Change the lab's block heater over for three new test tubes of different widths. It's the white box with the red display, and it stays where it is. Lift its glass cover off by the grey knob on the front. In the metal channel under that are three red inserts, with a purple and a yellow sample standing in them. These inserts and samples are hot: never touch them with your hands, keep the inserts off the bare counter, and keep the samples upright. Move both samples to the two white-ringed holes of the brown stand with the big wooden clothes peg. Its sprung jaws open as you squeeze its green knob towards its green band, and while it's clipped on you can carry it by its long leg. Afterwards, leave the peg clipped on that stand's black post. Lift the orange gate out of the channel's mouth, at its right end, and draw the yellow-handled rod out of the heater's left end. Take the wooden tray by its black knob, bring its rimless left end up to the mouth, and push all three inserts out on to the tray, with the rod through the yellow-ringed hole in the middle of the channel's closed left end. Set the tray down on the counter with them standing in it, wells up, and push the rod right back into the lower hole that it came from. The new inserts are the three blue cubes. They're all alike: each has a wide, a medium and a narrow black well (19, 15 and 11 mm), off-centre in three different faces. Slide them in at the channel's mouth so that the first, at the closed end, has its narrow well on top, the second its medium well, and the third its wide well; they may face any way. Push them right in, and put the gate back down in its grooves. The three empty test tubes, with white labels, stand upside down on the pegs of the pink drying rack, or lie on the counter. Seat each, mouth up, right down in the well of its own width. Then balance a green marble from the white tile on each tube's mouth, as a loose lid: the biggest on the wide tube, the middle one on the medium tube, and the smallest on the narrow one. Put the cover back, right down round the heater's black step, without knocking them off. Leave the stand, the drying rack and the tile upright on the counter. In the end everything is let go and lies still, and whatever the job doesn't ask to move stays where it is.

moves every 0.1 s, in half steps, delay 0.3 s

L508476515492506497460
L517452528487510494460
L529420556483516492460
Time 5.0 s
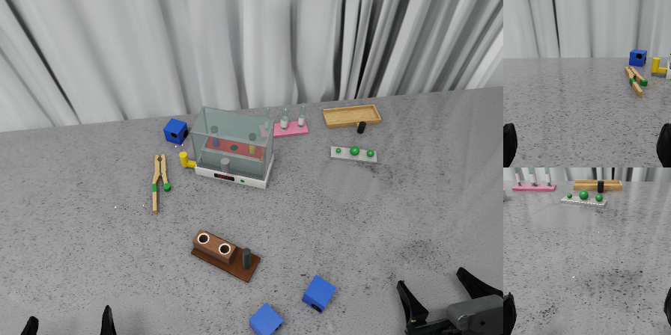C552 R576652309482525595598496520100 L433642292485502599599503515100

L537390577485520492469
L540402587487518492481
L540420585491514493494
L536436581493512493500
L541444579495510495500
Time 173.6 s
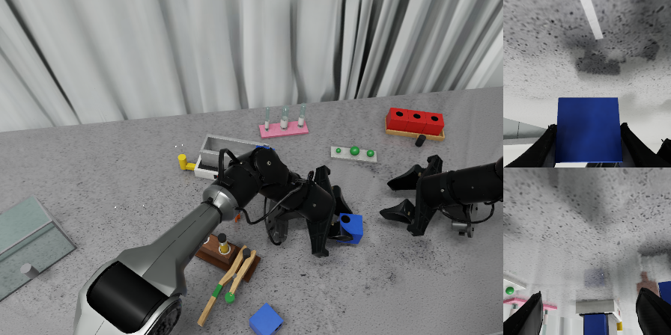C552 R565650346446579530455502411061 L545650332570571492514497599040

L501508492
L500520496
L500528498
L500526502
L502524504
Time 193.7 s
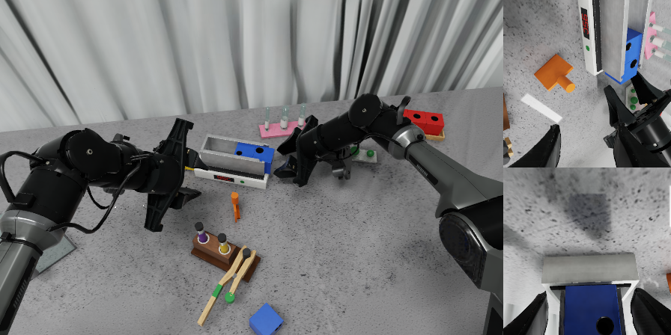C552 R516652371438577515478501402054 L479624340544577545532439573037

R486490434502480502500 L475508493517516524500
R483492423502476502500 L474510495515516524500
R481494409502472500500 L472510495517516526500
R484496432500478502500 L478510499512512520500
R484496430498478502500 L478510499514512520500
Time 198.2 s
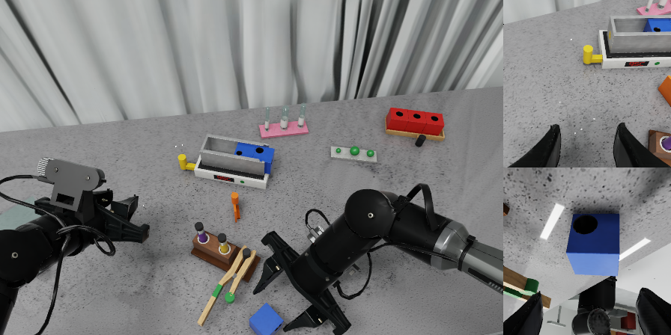C552 R508646293447580472561513422062 L449625332523558578596499472037

hold
hold
hold
R496516500497496494500
R494528497491490489500
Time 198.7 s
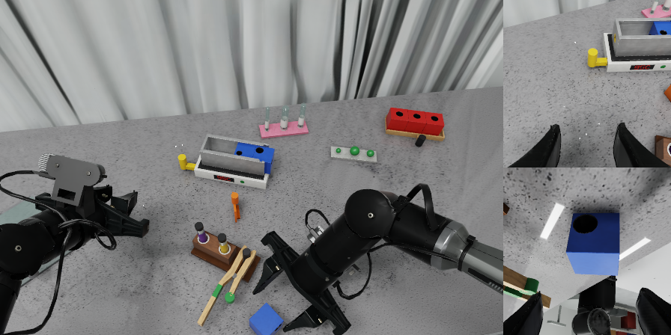C552 R508646293447580471561513422062 L448625334522558579596500473037

R494530497492490487500
R496526500495490491500
R498520502499492494500
R498516502500494496500
R498512500500494496500
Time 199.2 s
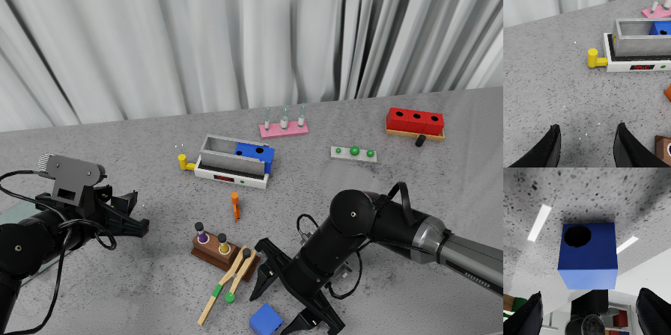C552 R507651292453581464565504424062 L448625334522558579596500473037

R498512502500494496500
R498512502500494498500
R498512502
R500506502
hold
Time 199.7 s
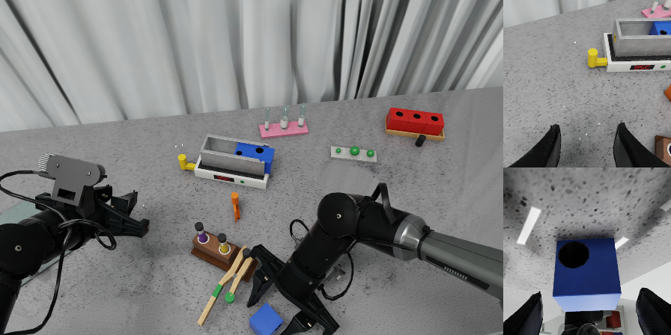C552 R506655291456581461567500426062 L448625334522558579596500473037

R500498504
R500498504
R500496504
R500496504
R500496502
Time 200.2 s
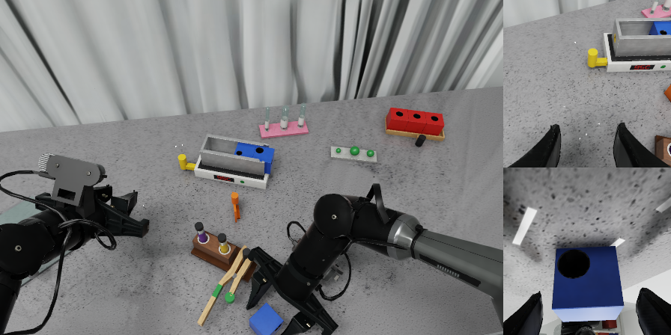C552 R506656291457581460568500427062 L448625334522558579596500473037

R502496502
R502498502
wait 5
R500498502500500498460
R500498502500500498460
R500498500500500498460
R500500498498500500462
R498500498498500500462
R500500498498500500462
hold
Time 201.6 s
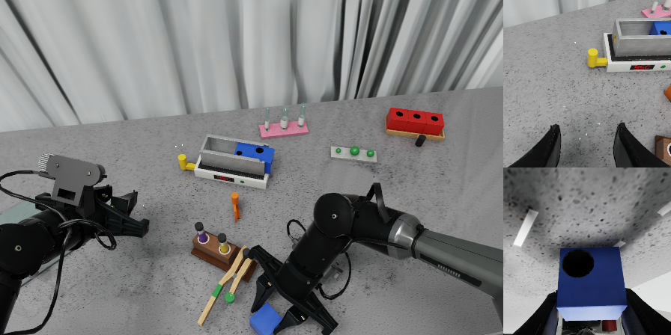C552 R506656292457582461568501427040 L448625334522558579596500473037

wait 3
R498478498503506504490
R498454500507510509490
R501448506516508516490
R504454515524504519490
R509474525528494518490
R512488536533488514490
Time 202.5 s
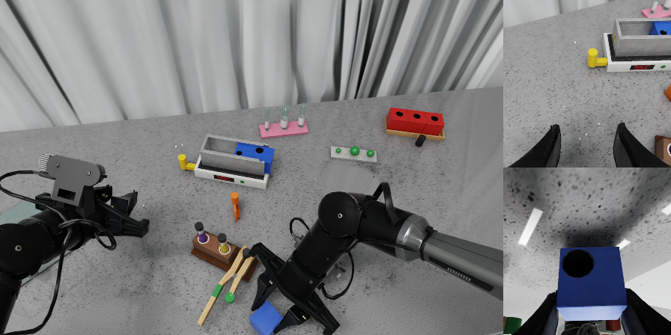C552 R506652291454581464567504426040 L448625334522558579596500473037

R515498544537480511490
R518502551539476509490
R520504555543472507490
R519502557545472508490
R519498561547470508490
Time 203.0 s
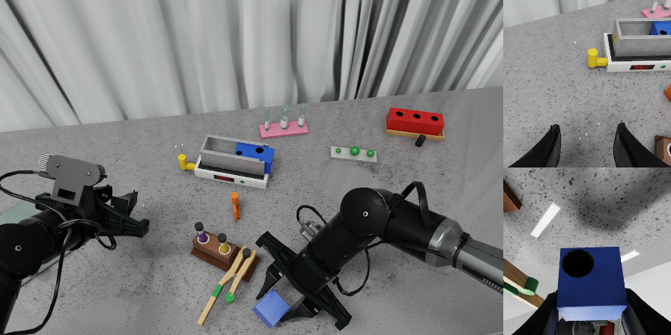C552 R509647295449582474573524436040 L448625334522558579596500473037

R519496563549470510490
R518496565549470510490
R518496565549470510490
R518496565549470508490
R518498565549470508490
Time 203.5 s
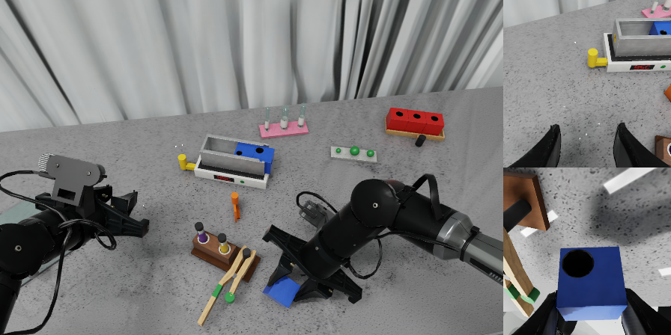C552 R513648302450585482582539459040 L448625334522558579596500473037

R521498563549470508490
R521498563549470508490
R521498563550470506490
R521498563549470508490
R521496563549472508490
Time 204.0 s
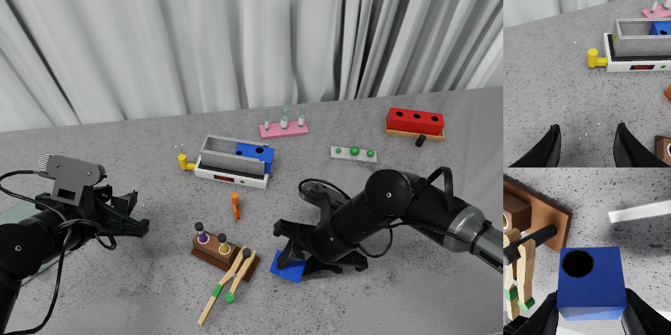C552 R517648311448585493585551491040 L448625334522558579596500473037

R519496563549472510490
R517494562549472510490
R518494565549472508490
R518494567547472508490
R518498567547472508490
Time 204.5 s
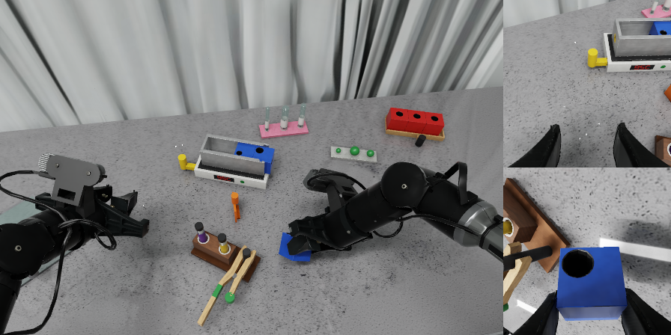C552 R522648321443582504580553528040 L448625334522558579596500473037

R516500568545472508490
R516502570545474508490
R513502572545474508490
R511498574545474508490
R509496578547474508490
